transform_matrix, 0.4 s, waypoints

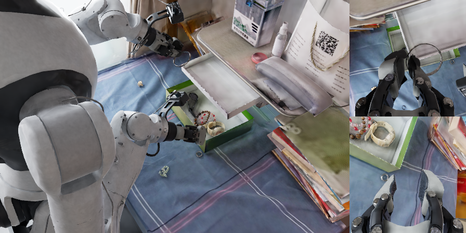R 378 -125 122, 82 -18 -54, 22 -78 59, 39. L 441 89 278, 73 -25 -64, -32 -95 0, 3. Camera -24 -572 920, 37 53 -77, 83 -56 1
right matrix: 0.532 0.217 0.818 0.378 0.601 -0.777 -0.185 -0.125 0.596 0.591 -0.544 0.122; gripper: 0.039
left matrix: 0.604 -0.317 0.731 0.441 -0.201 -0.948 -0.245 0.089 0.771 0.001 -0.637 0.278; gripper: 0.003

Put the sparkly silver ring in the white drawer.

right matrix: 0.748 0.127 0.651 0.368 0.220 -0.973 -0.063 -0.126 0.626 0.190 -0.756 0.072
left matrix: 0.591 -0.316 0.742 0.480 -0.193 -0.949 -0.251 -0.045 0.783 0.005 -0.622 0.275; gripper: 0.000
